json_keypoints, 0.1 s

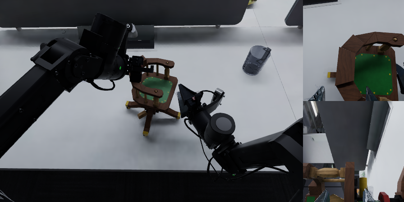R 393 -76 155, 90 44 1, 0 0 -100, 37. L 390 72 272, 61 -25 -75, -26 -96 11, 42. Camera 4 4 707, 54 2 -84, -1 -100 -3
{"right": {"points": [285.3, -129.2, 154.8, 392.8, -76.3, 184.1, 393.1, -76.2, 126.8]}, "left": {"points": [316.4, 101.9, 362.2, 381.4, 42.0, 275.4, 397.7, 101.5, 268.7]}}

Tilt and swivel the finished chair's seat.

{"right": {"points": [292.8, -124.9, 154.2, 400.7, -72.9, 184.1, 401.0, -72.5, 126.2]}, "left": {"points": [316.4, 101.9, 362.2, 381.3, 41.6, 275.4, 397.8, 101.8, 268.6]}}
